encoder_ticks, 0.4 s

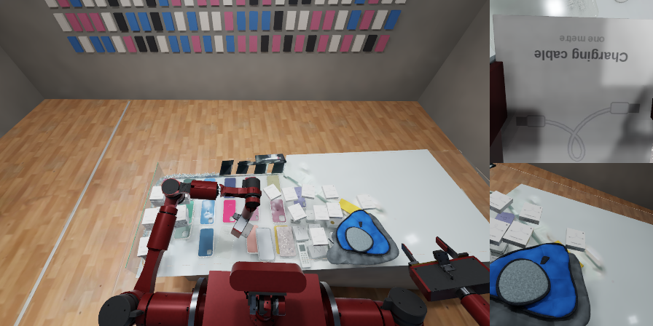R joints 149 26 -52 -130 129 94 33, 182 -496 339, 91 -1 -41, 13 -95 30, 92. L joints -14 97 7 -84 81 -93 28, 369 84 28, 10 19 -98, 89 -46 0, 61. Camera -65 34 1017, 65 3 -76, 3 -100 -2
3747,2349,1459,564,3520,3116,2428,92,1886,3154,2132,1098,2965,987,2370,61

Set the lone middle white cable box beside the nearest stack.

3747,2349,1459,564,3520,3116,2428,92,1871,3153,2121,1104,2952,975,2375,49
